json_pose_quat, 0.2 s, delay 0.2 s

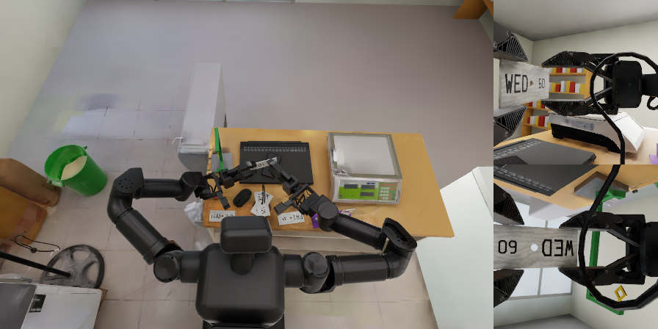R 462 -101 202, 76 65 -5, -1 10 100, 55. L 450 -31 195, 43 -90 10, 2 -10 -100, 55. Camera -115 -23 1255, 48 2 -88, 4 -100 0
{"right": {"position": [0.462, -0.101, 0.202], "rotation": [0.314, 0.278, 0.671, 0.612], "gripper": 0.055}, "left": {"position": [0.450, -0.031, 0.195], "rotation": [0.154, -0.157, 0.654, -0.724], "gripper": 0.055}}

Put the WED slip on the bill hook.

{"right": {"position": [0.461, -0.100, 0.202], "gripper": 0.076}, "left": {"position": [0.450, -0.031, 0.196], "rotation": [0.154, -0.156, 0.653, -0.725], "gripper": 0.044}}
